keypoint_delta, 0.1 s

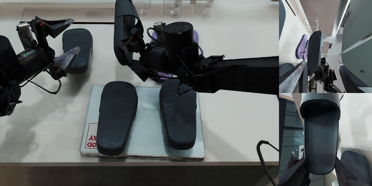R -37 504 525, -77 32 55, 34 94 -7, 63. L -161 452 526, 67 1 74, 0 -100 1, 88. Camera 674, 1 79 62, 100 -1 0

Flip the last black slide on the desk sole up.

R503492490510505496472433506 L519503499508496492508505492
